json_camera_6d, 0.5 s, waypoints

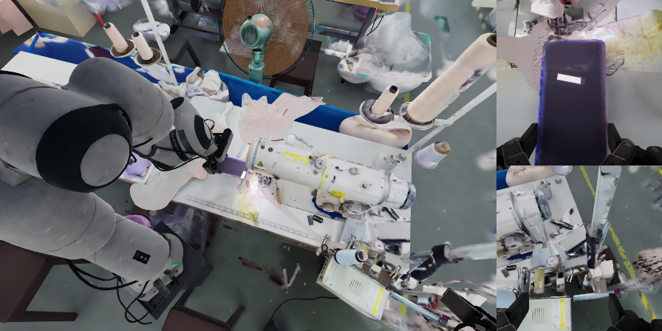R 430 275 448, 28 2 96, 80 55 -24, 89. L -106 -6 954, 32 49 81, -29 86 -41, 80. Camera 920, 0 -42 -91
{"right": {"position": [0.430, 0.275, 0.448], "rotation": [0.528, -0.838, -0.137, 0.802, 0.545, -0.244], "gripper": 0.089}, "left": {"position": [-0.106, -0.006, 0.954], "rotation": [0.903, 0.106, -0.417, -0.292, 0.863, -0.413], "gripper": 0.080}}

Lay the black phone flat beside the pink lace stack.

{"right": {"position": [0.430, 0.275, 0.448], "rotation": [0.528, -0.838, -0.137, 0.802, 0.545, -0.244], "gripper": 0.089}, "left": {"position": [-0.099, 0.010, 0.984], "rotation": [0.896, 0.110, -0.430, -0.300, 0.864, -0.405], "gripper": 0.040}}
